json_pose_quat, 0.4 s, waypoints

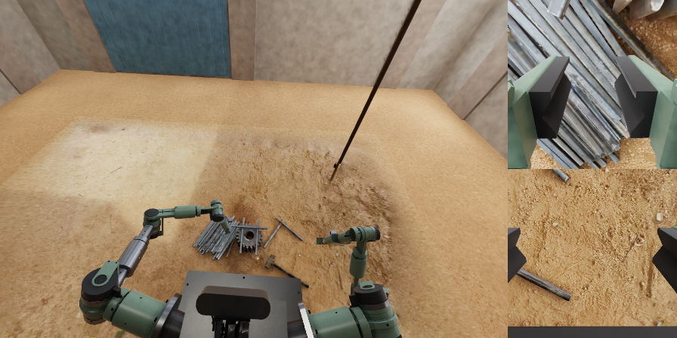R 407 -445 297, 28 1 -96, 1 -100 -1, 75. L 523 145 144, 6 -10 -99, -90 -44 -1, 30. Camera -87 -33 1422, 67 2 -74, 6 -100 3
{"right": {"position": [0.407, -0.445, 0.297], "rotation": [0.007, -0.990, -0.002, -0.143], "gripper": 0.075}, "left": {"position": [0.523, 0.145, 0.144], "rotation": [0.026, 0.848, -0.527, 0.051], "gripper": 0.030}}

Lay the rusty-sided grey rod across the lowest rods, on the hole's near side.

{"right": {"position": [0.407, -0.446, 0.297], "rotation": [0.007, -0.990, -0.002, -0.144]}, "left": {"position": [0.476, 0.199, 0.110], "rotation": [0.011, 0.968, -0.246, 0.058], "gripper": 0.031}}
